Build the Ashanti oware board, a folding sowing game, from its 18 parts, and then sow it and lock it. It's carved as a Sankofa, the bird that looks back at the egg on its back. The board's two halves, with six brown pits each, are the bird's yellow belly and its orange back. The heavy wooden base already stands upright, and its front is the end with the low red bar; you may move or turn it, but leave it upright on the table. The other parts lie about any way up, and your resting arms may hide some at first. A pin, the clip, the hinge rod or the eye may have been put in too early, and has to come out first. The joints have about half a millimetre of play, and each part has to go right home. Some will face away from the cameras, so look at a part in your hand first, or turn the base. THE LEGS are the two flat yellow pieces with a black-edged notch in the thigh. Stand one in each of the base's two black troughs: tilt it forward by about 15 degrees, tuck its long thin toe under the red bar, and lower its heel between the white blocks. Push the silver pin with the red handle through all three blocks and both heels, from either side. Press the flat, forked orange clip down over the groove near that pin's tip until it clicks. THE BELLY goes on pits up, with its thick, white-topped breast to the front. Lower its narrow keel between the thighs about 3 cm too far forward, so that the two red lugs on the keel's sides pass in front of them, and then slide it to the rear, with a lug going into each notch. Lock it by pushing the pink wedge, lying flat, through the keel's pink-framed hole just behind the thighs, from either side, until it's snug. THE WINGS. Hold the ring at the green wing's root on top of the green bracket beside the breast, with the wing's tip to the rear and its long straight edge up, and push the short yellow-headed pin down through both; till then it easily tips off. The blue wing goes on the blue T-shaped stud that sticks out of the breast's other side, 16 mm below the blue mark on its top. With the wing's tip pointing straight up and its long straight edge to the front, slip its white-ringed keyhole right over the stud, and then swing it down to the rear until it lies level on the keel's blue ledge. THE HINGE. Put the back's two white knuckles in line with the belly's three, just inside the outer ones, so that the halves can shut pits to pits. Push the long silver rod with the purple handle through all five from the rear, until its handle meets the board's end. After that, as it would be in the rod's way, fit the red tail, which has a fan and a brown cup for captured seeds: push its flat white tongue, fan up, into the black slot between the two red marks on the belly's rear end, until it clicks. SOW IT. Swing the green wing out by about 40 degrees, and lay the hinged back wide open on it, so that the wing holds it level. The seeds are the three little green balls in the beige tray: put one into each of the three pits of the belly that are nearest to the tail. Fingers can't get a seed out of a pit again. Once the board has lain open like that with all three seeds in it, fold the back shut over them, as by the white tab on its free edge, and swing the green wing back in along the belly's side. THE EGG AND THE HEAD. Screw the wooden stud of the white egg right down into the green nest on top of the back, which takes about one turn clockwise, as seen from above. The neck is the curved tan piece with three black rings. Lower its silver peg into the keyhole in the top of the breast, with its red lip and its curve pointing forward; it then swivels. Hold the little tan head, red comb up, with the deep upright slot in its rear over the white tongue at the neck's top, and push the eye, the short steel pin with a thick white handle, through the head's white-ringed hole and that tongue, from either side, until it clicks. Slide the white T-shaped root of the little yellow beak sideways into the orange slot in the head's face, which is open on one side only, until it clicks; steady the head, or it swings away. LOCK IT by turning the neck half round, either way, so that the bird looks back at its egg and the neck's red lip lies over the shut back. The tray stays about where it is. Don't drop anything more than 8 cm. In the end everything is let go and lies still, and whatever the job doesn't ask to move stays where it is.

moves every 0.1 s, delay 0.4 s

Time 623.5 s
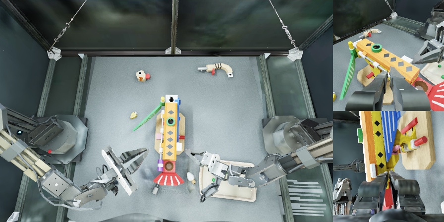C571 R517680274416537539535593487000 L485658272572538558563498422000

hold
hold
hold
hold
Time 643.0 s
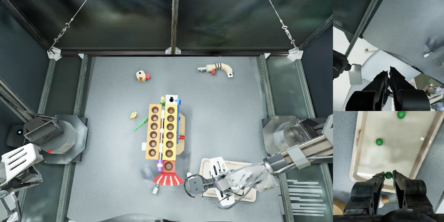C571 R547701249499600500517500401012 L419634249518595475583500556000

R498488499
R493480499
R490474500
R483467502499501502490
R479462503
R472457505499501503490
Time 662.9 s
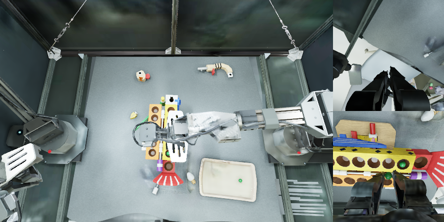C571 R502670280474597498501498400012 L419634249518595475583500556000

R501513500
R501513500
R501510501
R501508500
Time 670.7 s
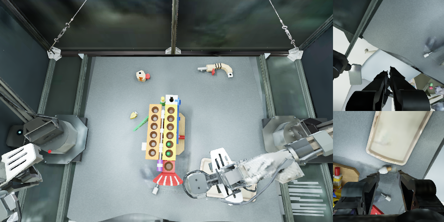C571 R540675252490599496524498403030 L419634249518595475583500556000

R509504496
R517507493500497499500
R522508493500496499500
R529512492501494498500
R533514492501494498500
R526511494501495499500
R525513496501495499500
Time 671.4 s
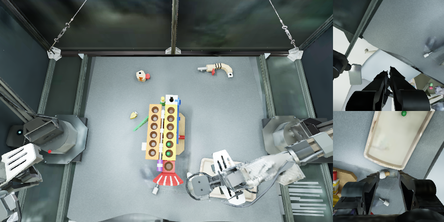C571 R545679250492600496526499404030 L419634249518595475583500556000

R528517498501495499500
R529517498501495499500
R530519499501495499500
R531521501501495498500
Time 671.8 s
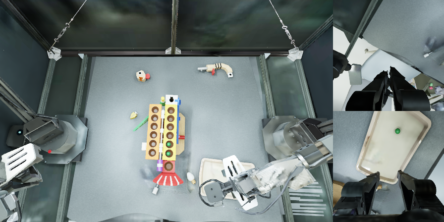C571 R556684248495600497532499405030 L419634249518595475583500556000

R523516501501496499500
R519517502501497499500
R517520502500497499500
R512515502
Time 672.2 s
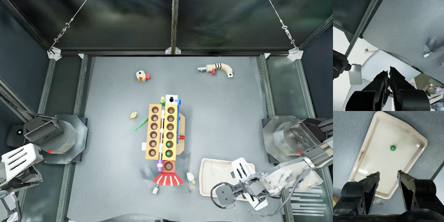C571 R567692247498600499538500407030 L419634249518595475583500556000

R507516502
R503517501
R503514501
R501513501
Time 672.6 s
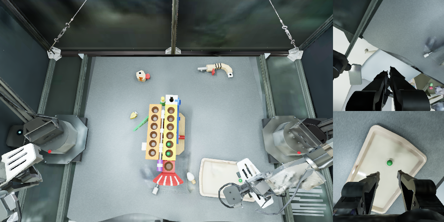C571 R572698248499600499541500409030 L419634249518595475583500556000

R501513501
R501512501
R501511501
R501510501
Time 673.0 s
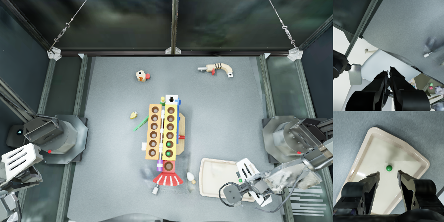C571 R573703248499600499541500409030 L419634249518595475583500556000

R501509501
R501509501
R501509501
R501508501
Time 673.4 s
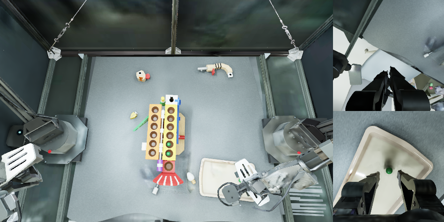C571 R573706248499600499541500409030 L419634249518595475583500556000

R501505501
R502503502
R502502501
R502502502
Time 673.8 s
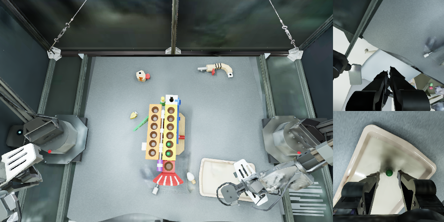C571 R572708248498600499541500409030 L419634249518595475583500556000

hold
hold
hold
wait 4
R499499499500499500470
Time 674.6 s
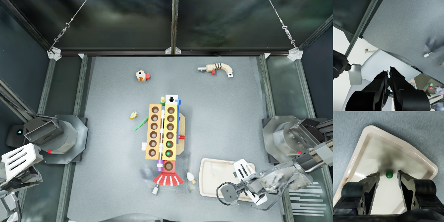C571 R573709248499600499541500409030 L419634249518595475583500556000

R499499500500499500470
R500500500500499500483
R500500500500500500489
R499499499500500500489
R500500500500500500489
R499495500
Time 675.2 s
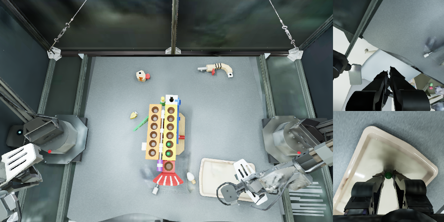C571 R573709248499600499542500409012 L419634249518595475583500556000

R499491500
R498485499
R496482497
R496481497
R496481497
R496486497
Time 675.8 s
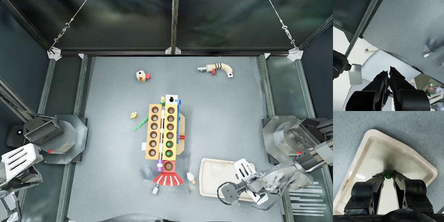C571 R574707249501600501542500409012 L419634249518595475583500556000

R496491497
R496495497
R496496498
R496496497
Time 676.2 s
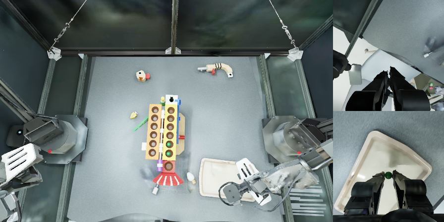C571 R574703249501600501542500409012 L419634249518595475583500556000

R496497498
R498498499
hold
hold
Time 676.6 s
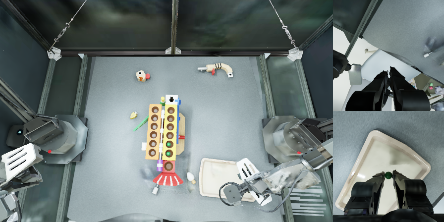C571 R574702249500600500542500409012 L419634249518595475583500556000

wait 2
R497494500
R494487499500501501490
R485480499500503501490
R478476499499504501490
R467471501499506502490
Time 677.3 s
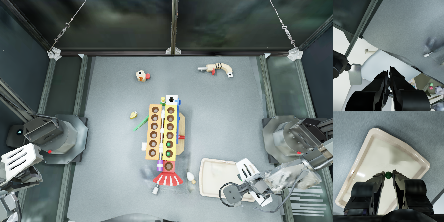C571 R573701248499600500542500409012 L419634249518595475583500556000

R460469502498507503490
R453469506498508503490
R449469509498508503490
R454474512499508503490
